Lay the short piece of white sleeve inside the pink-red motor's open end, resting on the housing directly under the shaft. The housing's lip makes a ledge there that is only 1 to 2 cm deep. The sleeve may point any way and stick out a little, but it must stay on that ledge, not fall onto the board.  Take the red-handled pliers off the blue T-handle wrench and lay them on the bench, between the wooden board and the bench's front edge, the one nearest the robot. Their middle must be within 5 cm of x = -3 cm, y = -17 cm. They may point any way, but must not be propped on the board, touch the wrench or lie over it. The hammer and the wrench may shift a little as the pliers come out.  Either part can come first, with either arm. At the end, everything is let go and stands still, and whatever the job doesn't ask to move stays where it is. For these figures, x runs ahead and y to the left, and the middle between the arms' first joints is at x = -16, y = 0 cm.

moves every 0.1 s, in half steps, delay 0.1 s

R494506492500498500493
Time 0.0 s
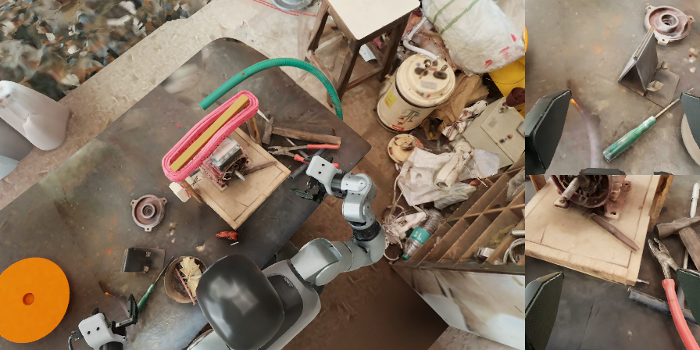C575 R522717304426559533542502591082e565713257 L408720225472559576593497536082e448719178

R487512484502494501493
R479514478502492501500
R479514478503490500500
R486510483503492500500e511492478
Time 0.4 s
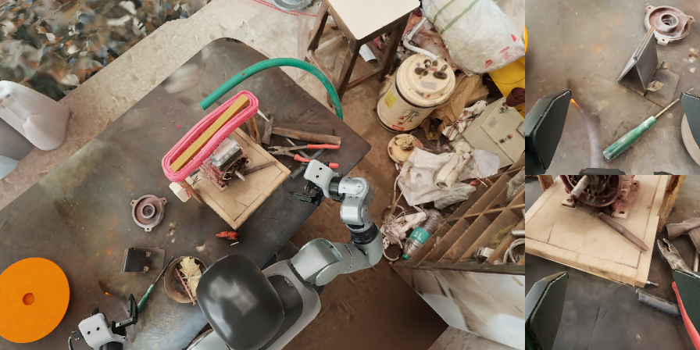C575 R520719301424558531540503592075e564715255 L408720225472559576593497536082e448719178

R486512483503492500487e513488475
R478512477500490503487
R475512477502490504494
R476514475503490503500
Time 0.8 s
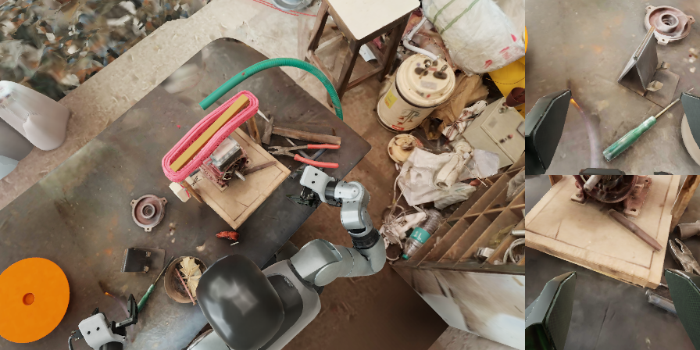C575 R518722298423557529537503593063e565714251 L408720225472559576593497536082e448719178

R478514474502490501500
R479514475503490500500e505494475
R481516476503490500500e507492475
R478512477503490503500
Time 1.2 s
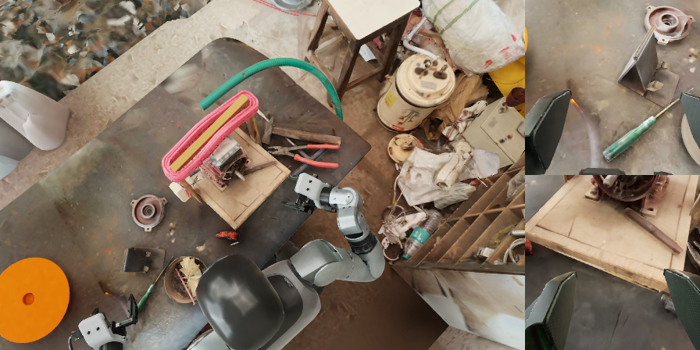C575 R515725294422557525533503594063e565715247 L408720225472559576593497536082e448719178

R475510477502490504487
R476512475503490503487
R479516475502490501493
R481516476503492500500e505490478
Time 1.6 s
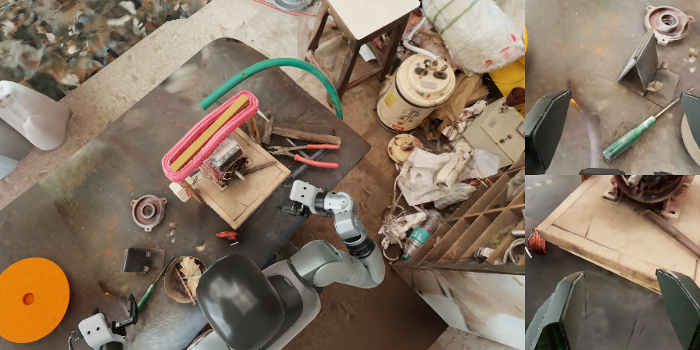C575 R511727290419555521527504596051e565715244 L408720225472559576593497536082e448719178

R479516475503490500500e508486481
R474514471503488503500
R472510472503488505500
R478510477503490503500
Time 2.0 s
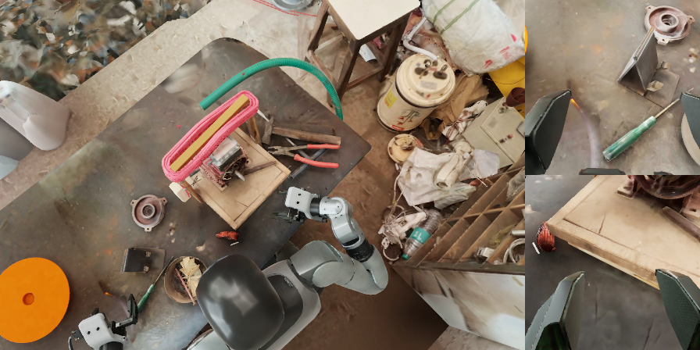C575 R508731287418554518523503597051e565714240 L408720225472559576593497536082e448719178

R478510477503490503488
R476512475503490503488
R478514474503492503493
R476514473503490503500e508486491
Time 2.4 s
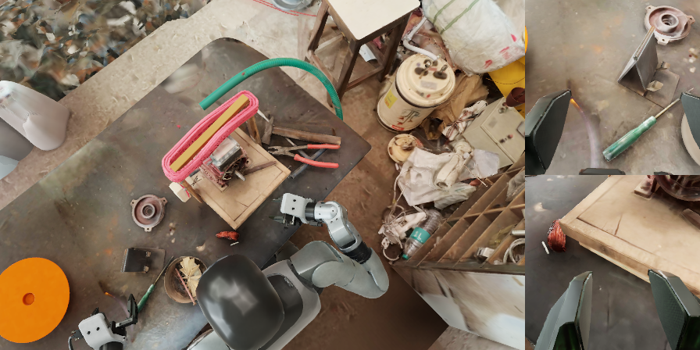C575 R504733283416553514519503598039e565713238 L408720225472559576593497536082e448719178

R476514473503490503500e509484495
R476514473503490503500
R476514473502490504500
R481512476500492503500
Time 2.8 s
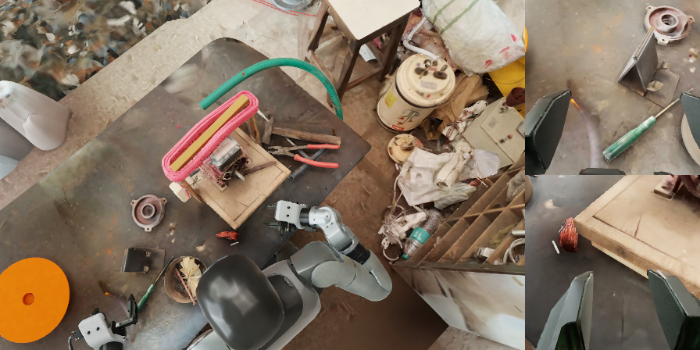C575 R501736279415552511514502599038e566711237 L408720225472559576593497536082e448719178

R481512476500492503487
R480512474500492503488
R479514472502490501494
R477514471502490504500e505494504
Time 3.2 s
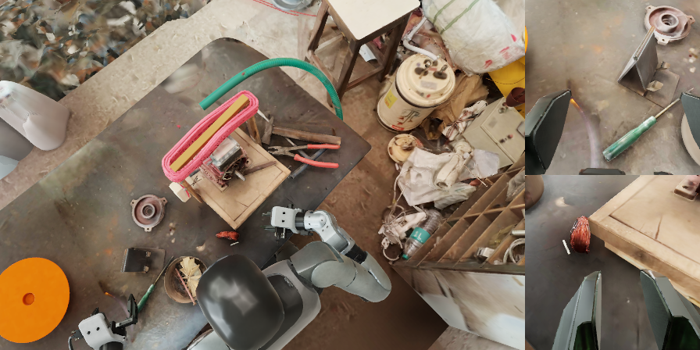C575 R498739275414551507509502600027e566712237 L408720225472559576593497536082e448719178

R477514471502490504500e505496504
R476512470502490504500
R476512473500492503500
R479510475500492503500
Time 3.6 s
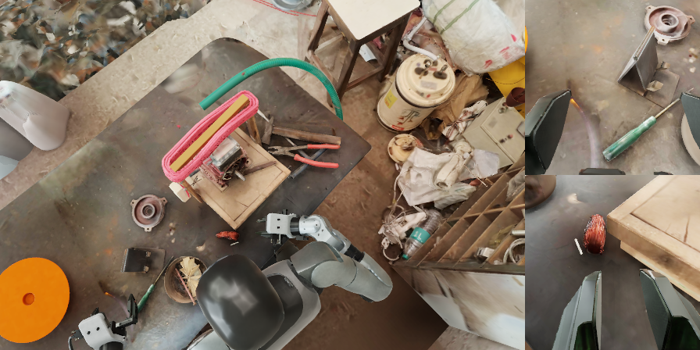C575 R494742271414551504505501600027e566711237 L408720225473559576593497536082e448719178

R481508476500492503487
R482508478502492504487
R482506478502494504493
R482504480501494506500
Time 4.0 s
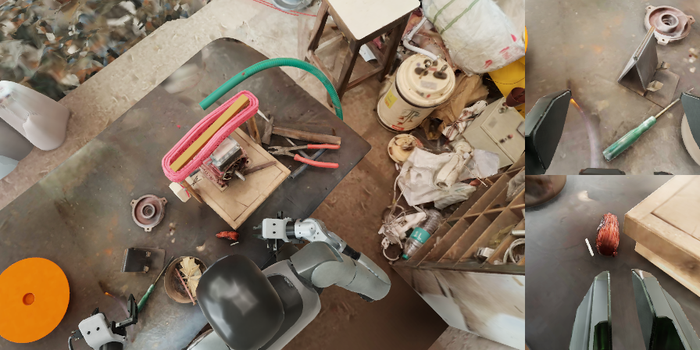C575 R492744268414550500501500600014e565713238 L408720225473559576593497536082e448719178

R482502480501494506500
R484502482500494503500
R486502483
R487500484500496503500
